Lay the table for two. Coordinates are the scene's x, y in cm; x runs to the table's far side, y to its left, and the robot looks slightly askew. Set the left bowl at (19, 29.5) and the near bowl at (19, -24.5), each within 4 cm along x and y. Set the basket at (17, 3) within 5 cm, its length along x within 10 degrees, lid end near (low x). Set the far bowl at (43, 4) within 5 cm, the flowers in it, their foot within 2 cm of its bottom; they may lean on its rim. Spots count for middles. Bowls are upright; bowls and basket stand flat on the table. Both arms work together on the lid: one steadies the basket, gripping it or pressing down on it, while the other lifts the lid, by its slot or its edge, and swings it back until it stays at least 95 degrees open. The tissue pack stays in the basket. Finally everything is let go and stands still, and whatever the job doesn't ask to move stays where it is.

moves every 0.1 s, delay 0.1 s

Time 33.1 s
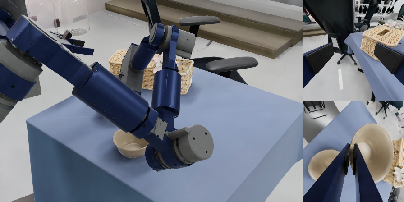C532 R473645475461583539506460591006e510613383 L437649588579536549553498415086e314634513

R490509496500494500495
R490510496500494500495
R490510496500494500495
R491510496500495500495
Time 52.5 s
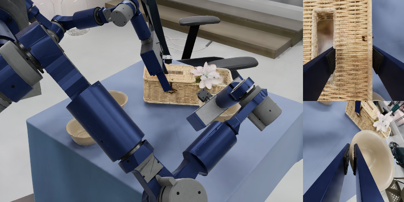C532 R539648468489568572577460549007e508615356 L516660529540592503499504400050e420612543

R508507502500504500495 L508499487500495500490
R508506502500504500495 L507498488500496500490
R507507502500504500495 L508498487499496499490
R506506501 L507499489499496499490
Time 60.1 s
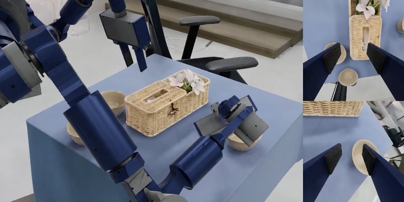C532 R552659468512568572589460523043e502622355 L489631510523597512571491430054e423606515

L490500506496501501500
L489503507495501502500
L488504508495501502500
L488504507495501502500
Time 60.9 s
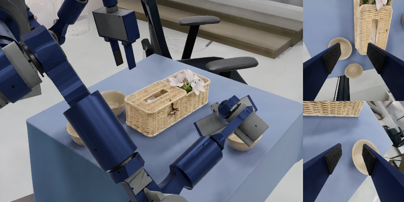C532 R552659468512568572589460523043e502622355 L479634515519598497569484430054e420612519

L491509505495502502500
L491509505494502502500
L492508505495501502500
L492508505496501502500
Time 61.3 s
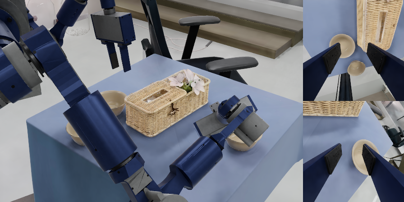C532 R552659468512568572589460523043e502622355 L476637517516598489568481430054e418615520

L491509505495501502500
L491509506494501502500
L491509506494502502500
L491509505495502502500
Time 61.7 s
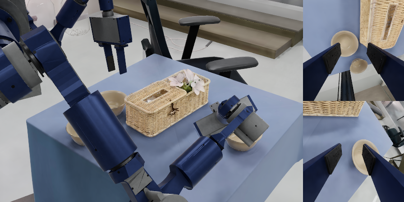C532 R552659468512568572589460523043e502622355 L471641519513597480567477430054e416618522

L492508505495501502500
L492508505495501502500
L491509505495501502500
L491509505495501502500
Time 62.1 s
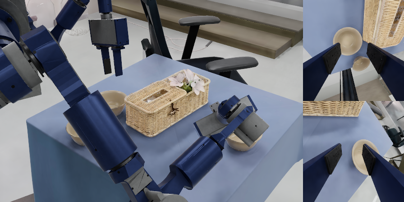C532 R552659468512568572589460523043e502622355 L468645521510596473567474430054e414620524

L491509505495501502500
L491509505495501502500
L492508505495501501500
L492508505495501501500
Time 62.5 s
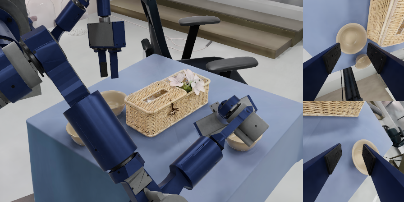C532 R552659468512568572589460523043e502622355 L464649523507593465566470432054e412622526

L491509505495502502500
L491509505495502502500
L492508505495501502500
L493507504496501502500
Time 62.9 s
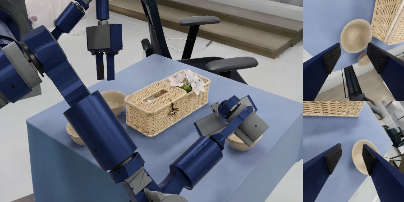C532 R552659468512568572589460523043e502622355 L460652525503591458565466432054e410624529

L494506504497501501500
L495505504497501501500
L496504502
L496503502498500501500
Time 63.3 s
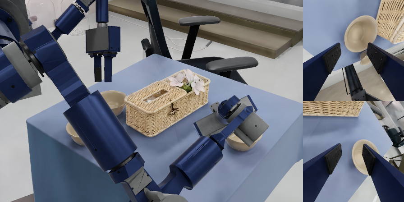C532 R552659468512568572589460523043e502622355 L458655527501589454565465433054e409625531

L496504503497500501500
L496504503497501501500e495504510
L497503502e495504510
L497503502498500500500
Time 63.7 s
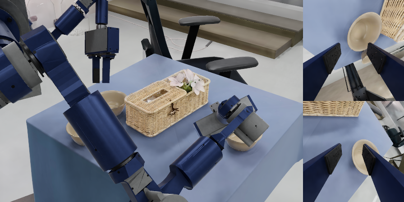C532 R552659468512568572589460523043e502622355 L456656528499587451565463433054e408626533

L497503502
L497503502498500501500
L497503502
L497503502499501501500
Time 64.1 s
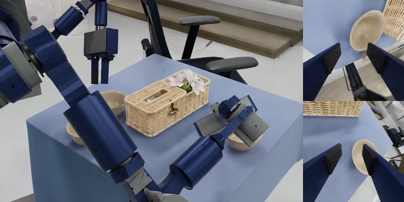C532 R552659468512568572589460523043e502622355 L455658528498586448565462435054e407627534

L497503502498501501500
L498503502
L497503502498500500500
L497503502e495503509
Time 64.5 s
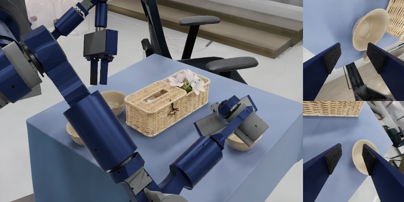C532 R552659468512568572589460523043e502622355 L453659529497584446565460435054e406627536

L498502502499501501500e496503510
L499501501
hold
hold
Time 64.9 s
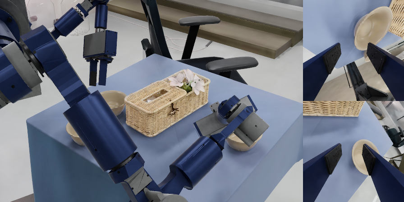C532 R552659468512568572589460523043e502622355 L453660529496583445565460435054e404628538

hold
L502510496
L503518492
L503518493
L503515494499500500500
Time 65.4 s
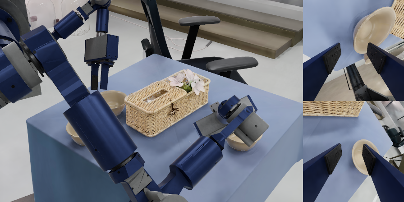C532 R552659468512568572589460523043e502622355 L454665527496583445565460435054e403629537

L502512495
L502509497
L501507497
L501504498
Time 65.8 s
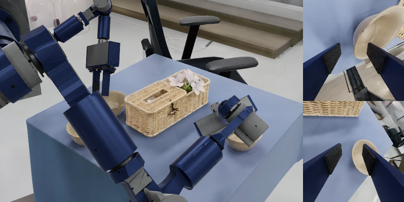C532 R552659468512568572589460523043e502622355 L455669525497583444565460436054e402630536

L501504499
L501505499
L500505498
L501504498
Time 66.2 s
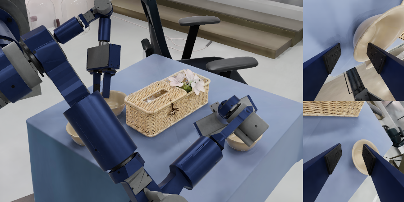C532 R552659468512568572589460523043e502622355 L455671525496583444565460436054e401631536

L501505498
L500503499
L500501500500500500460
L500500500500499499460
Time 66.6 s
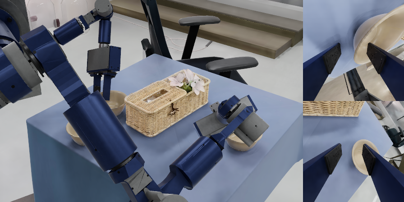C532 R552659468512568572589460523043e502622355 L456672524496583444565460436031e401631536

L500500500500500500469
L500501500500500500486
L500501500500500500495
L499500500500500500495
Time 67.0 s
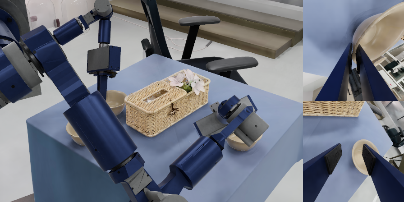C532 R552659468512568572589460523043e502622355 L456672524497583444564459435006e401631536

L500500500500500500495
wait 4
L499484504500498500495
L499468507500496500495
L500474513500492500495
L501484518500489500495
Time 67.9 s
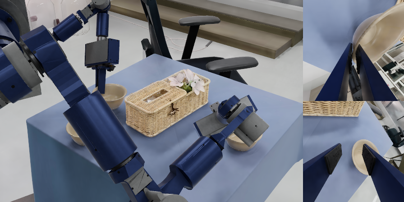C532 R552659468512568572589460523043e502622355 L456663527501583444569459440006e402630536

L499491519500487500495
L499494518500485500495
L499498516500485500495
L499502513500486500496
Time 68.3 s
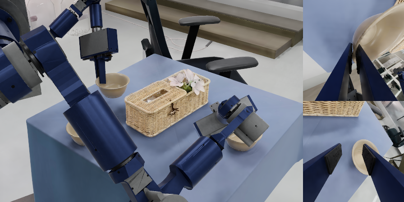C532 R552659468512568572589460523043e502622355 L455660535513583446580459456006e401630535

L500503512500485500496
L500503512500484500496
L499504513500485500496
L499504513500485500496
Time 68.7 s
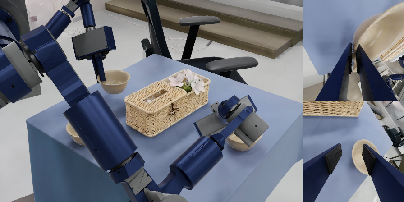C532 R552659468512568572589460523043e502622355 L455662541524583450588460476006e398633533

L500504513500484500496
L500504512500484500496
L500504512500484500496
L499504512500485500496
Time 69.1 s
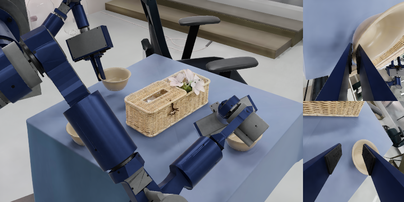C532 R552659468512568572589460523043e502622355 L455663547536583458591460498006e395635528

L499504513500484500496
L499504513500484500496
L500505510500487500496
L500506508500490500496
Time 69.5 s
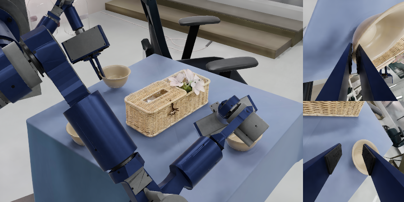C532 R552659468512568572589460523043e502622355 L455665552544583467590460518006e393636524

L500509504500494500496
L500510501
L499508500
L499506501
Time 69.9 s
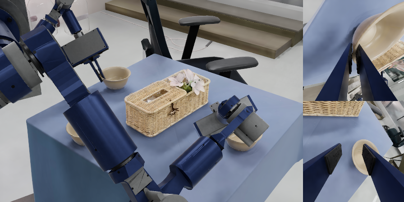C532 R552659468512568572589460523043e502622355 L455669553546583469589460523006e391637521

L500505501
L500505500
L500505500500499500496
L500505500
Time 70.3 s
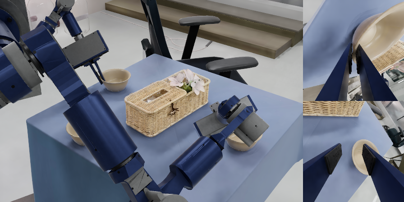C532 R552659468512568572589460523043e502622355 L455671553546583470588460524006e390637521

L500503500
L500501500500500500537
L500500500500500500537
L500500500500500500521
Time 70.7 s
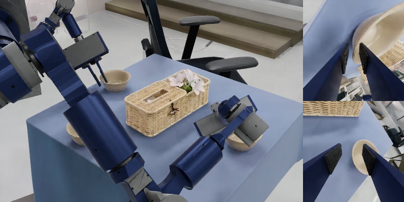C532 R552659468512568572589460523043e502622355 L455672553546583470588460524042e389637521

hold
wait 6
L493484501
L485467501
L491461491502505497500
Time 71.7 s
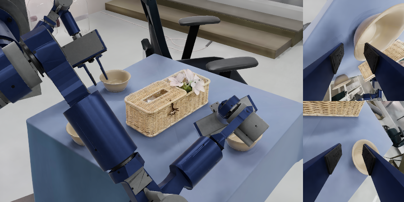C532 R552659468512568572589460523043e502622355 L452667553546583470588460524042e390637521

L499459481505509495500
L508465472507511493505
L516470465508514492505
L518473462508515492500
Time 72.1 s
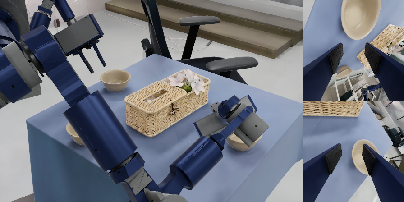C532 R552659468512568572589460523043e502622355 L455649542549582470586450505046e396634519

L518473463508514491500
L517475465507514492505
L516476466508514492505
L512483472507512492500
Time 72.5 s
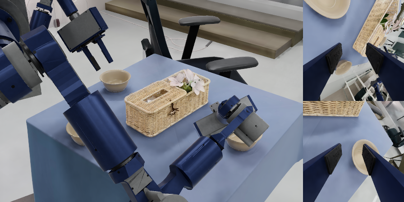C532 R552659468512568572589460523043e502622355 L461640529552579469579441484050e398632514

L508489477506511493500
L504496482506511494500
L501501486506510494500
L497508487507511493500e483510496
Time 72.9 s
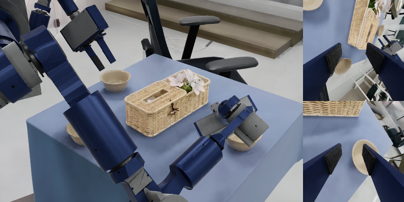C532 R552659468512568572589460523043e502622355 L465636519555577467569436465051e396633513

L495512486508514492500e476513497
L494514486508514492500
L494515486509515492500
L494515487508515492500
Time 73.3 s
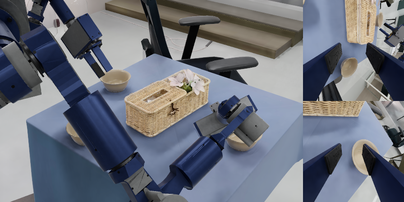C532 R552659468512568572589460523043e502622355 L463641513557574465548435442051e385639513

L494515487508514492500
L494515486508514492500
L494515486508514492500
L493515486509515491500
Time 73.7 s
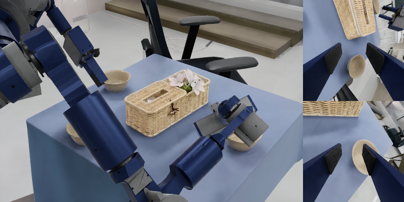C532 R552659468512568572589460523043e502622355 L461647507558571461525438425051e373644517

L493515486509515491500
L493515486508515492500
L495513487507513493500
L496509492505508495500
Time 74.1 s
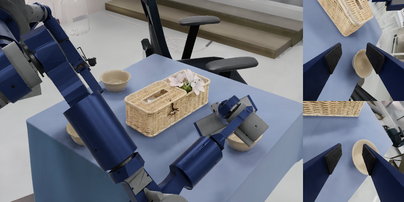C532 R552659468512568572589460523043e502622355 L459653501559569457500447415051e363646522

L497507494504507496500
L497508493504508496500
L497507493504507496500
L497505494504506496500
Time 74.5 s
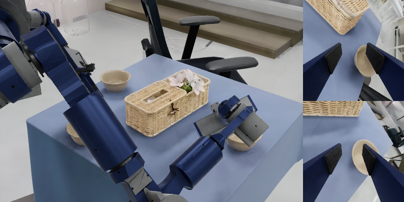C532 R552659468512568572589460523043e502622355 L457655498558568455488453413051e358647525

L498503497502503498500
L499503498501502499500
L499503497502503498500
L498504496502504498500
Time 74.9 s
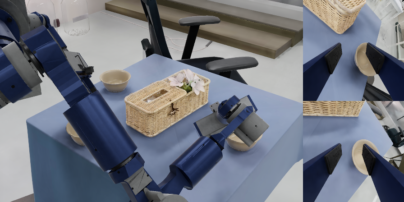C532 R552659468512568572589460523043e502622355 L457657497558568455483456412051e356647526

L498504496502504498500
L498503496502504498500
L499502498501502499500
Le499500496
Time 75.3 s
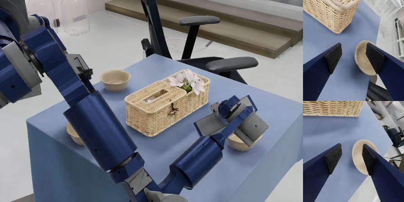C532 R552659468512568572589460523043e502622355 L456658495558567454477459412051e354647528

hold
hold
hold
hold
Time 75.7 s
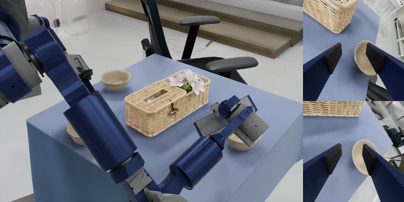C532 R552659468512568572589460523043e502622355 L456658495558567453477459412051e353647527

L498511495501501500500
L497519492
L496519492
L498510496
L499508496
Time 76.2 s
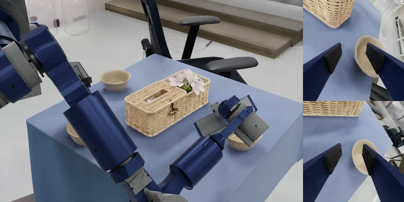C532 R552659468512568572589460523043e502622355 L455665492557568453476459412051e349647525

L501510495
L501510495
L501507497
L500506498
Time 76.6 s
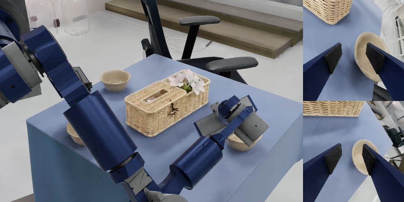C532 R552659468512568572589460523043e502622355 L456668491557568453476459412051e347647524

L500505497
L500504497
L501504498
L501505498
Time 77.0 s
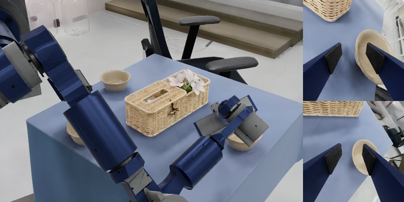C532 R552659468512568572589460523043e502622355 L456670490557568453476460412051e346647523

L500504498e497499494
L500501499500500499460e497499495
L500500500500500499460
L500500500500500500472
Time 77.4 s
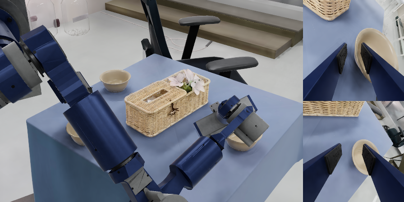C532 R552659468512568572589460523043e502622355 L456671489557567453476460412011e346647522

L500500500500500500489
L500500500500500500494
L500500500500500500494
L500500500500500500494
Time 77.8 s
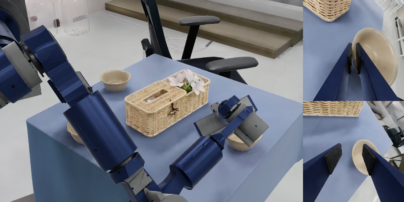C532 R552659468512568572589460523043e502622355 L456671489558567453476459412007e346647522

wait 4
L501483501
L502465502501499500494
L512459511500496500494
L522457520500495500494
L528462527500494499494
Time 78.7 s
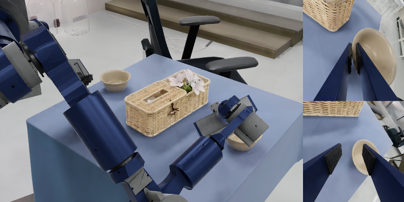C532 R552659468512568572589460523043e502622355 L460656494559568456480460411007e359646522

L532465530500494499494e550493505
L532467530500495500494e551489507
L534466531499494499494
L534467531500494499494
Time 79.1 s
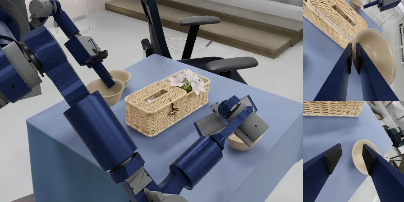C532 R552659468512568572589460523043e502622355 L473642507563568462488460409007e380642525

L533467531500494499494
L533467531500494499494
L534466531500495500495
L533466531500495500495
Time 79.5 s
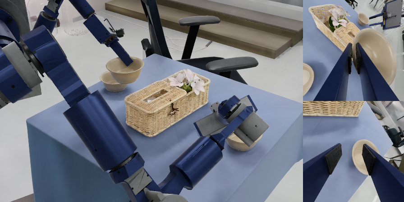C532 R552659468512568572589460523043e502622355 L485631519565568467495460408007e396635531

L532468531500494499495
L533467532500494499495
L533466531500494500495
L532466530500494499495
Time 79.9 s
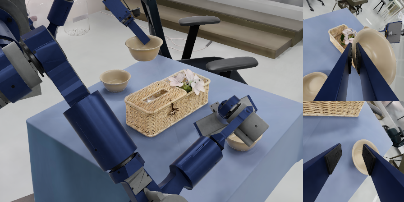C532 R552659468512568572589460523043e502622355 L499618533568568473503460408007e410623538

L532468530500495499495
L525475524500496500495
L519481519500496500495
L516489516500496499495
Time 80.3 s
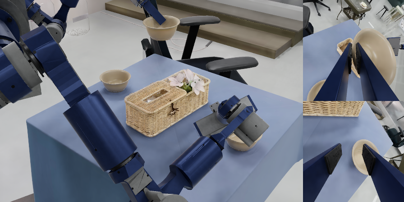C532 R552659468512568572589460523043e502622355 L512605545570568478510460409007e419610545

L516493516500495499495
L516501515500494500495
L515505514500494500495
L515515515499493500495
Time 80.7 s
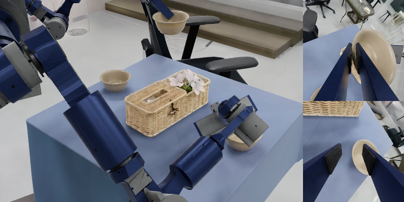C532 R552659468512568572589460523043e502622355 L518605551572568483516460410007e421607547

L515523516499491500495
L512521512500492500495
L511523511500493500495
L513527513500492500495
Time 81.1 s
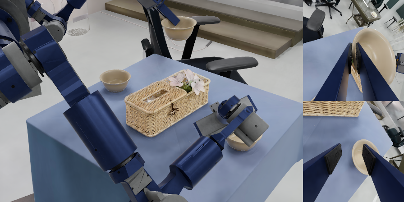C532 R552659468512568572589460523043e502622355 L524614559574567492527460413007e419611546

L513529513500491500495
L509519508500494500495
L508519507500494500495
L512525512499492499495
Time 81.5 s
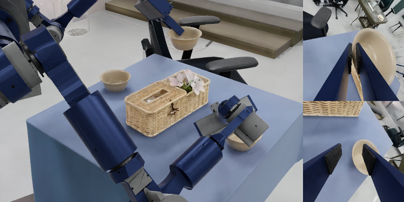C532 R552659468512568572589460523043e502622355 L529623564575567501537460416007e417614544

L513530513499491500495
L509518508500494500495
L509518508500494500495
L512526512500492500495
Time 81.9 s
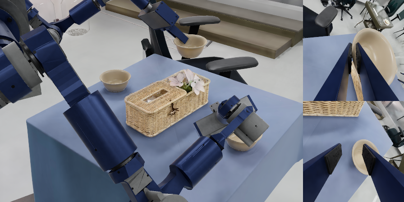C532 R552659468512568572589460523043e502622355 L532633567573567507545460420007e416616542

L513529513500491500495
L508518508500494500495
L508518508500495500495
L512525512500492499495
